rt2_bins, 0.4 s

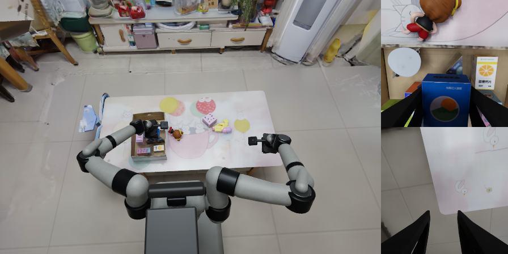R 269 -460 198, 1 0 -100, 99 -17 1, 35. L 442 144 105, 7 -25 -96, -100 -3 -7, 50. Camera -135 -43 1296, 46 -2 -89, -5 -100 -1

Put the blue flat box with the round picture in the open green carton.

0 128 128 128 128 128 128 155 129 128 117 128 128 128 122
